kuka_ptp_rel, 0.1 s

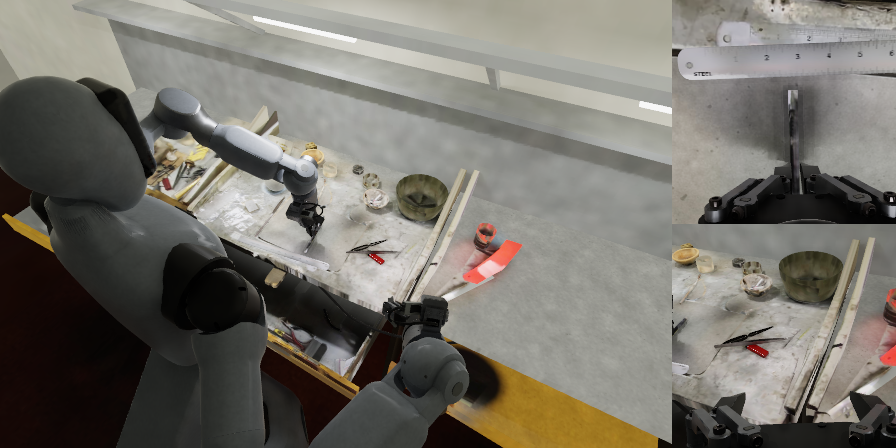R joints -132 49 109 123 51 -36 -55, 298 -437 242, 73 33 -60, 41 -91 -1, 90. L joints 150 77 -96 -84 9 -6 63, 494 -25 18, 14 2 -99, -16 99 -1, 8. Camera -191 -534 1009, 57 35 -74, 52 -85 0

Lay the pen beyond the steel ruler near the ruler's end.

L: PTP_REL {A1 0.01, A2 0.01, A3 0.02, A4 0.05, A5 0.03, A6 -0.03, A7 -0.06}
L: GRIP(0.0)
